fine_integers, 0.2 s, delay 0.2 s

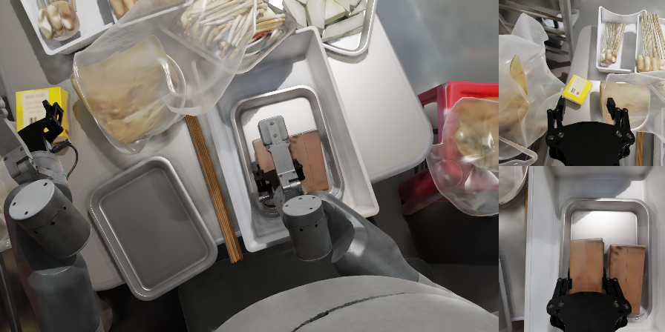R 331 -54 64, 54 0 -84, 0 -100 0, 45. L 473 306 282, 73 22 -64, 29 -96 0, 69. Camera 175 42 1088, 17 -5 -98, -29 -96 0
33112,-5377,6402,30140,-10,8752,4451,47272,30594,28160,-27105,-4080,-12609,6878

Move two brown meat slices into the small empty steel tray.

32937,-1490,11411,30596,6217,9096,4090,47267,30609,28156,-27111,-4081,-12611,6936
